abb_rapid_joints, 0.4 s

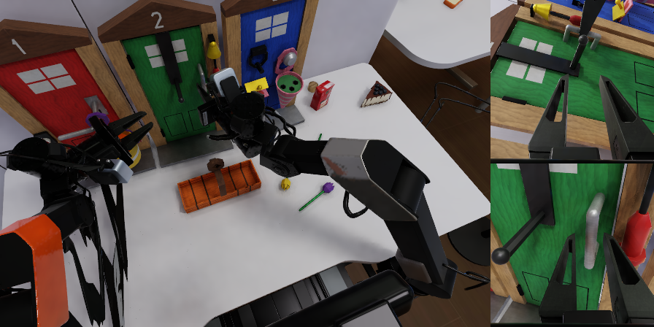R joints 39 129 -90 -38 -25 3, 512 6 237, 97 25 -1, 25 -97 -1, 21. L joints -4 121 -68 -63 -66 66, 456 146 237, 35 -94 6, -22 -14 -97, 28. Camera 66 70 677, 46 -16 -88, -34 -94 0
T_ROB_R: MoveAbsJ [39.3,129.3,-89.6,-38.2,-24.7,2.5], vmax, fine, tool0;
T_ROB_R: g_MoveTo 20.9;
T_ROB_L: MoveAbsJ [-4.4,121.2,-67.8,-63.2,-66.2,66.1], vmax, fine, tool0;
T_ROB_L: g_MoveTo 27.8;

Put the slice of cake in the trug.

T_ROB_R: MoveAbsJ [41.4,121.1,-75.1,-43.7,-28.2,3.6], vmax, fine, tool0;
T_ROB_R: g_MoveTo 62.1;
T_ROB_L: MoveAbsJ [-2.1,104.7,-48.7,-57.5,-52.3,63.3], vmax, fine, tool0;
T_ROB_L: g_MoveTo 27.5;
